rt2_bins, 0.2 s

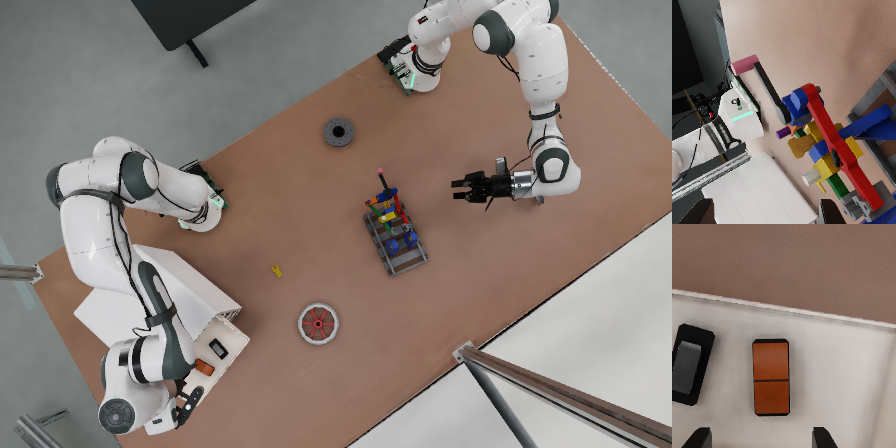R 492 -737 337, -2 2 -100, 45 -89 -3, 53. L 478 254 236, -52 -77 -37, 54 4 -84, 56. Camera 547 -258 1466, -16 9 -98, 56 83 -1

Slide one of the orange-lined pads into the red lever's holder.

0 128 128 127 127 127 129 105 128 128 128 128 128 128 96
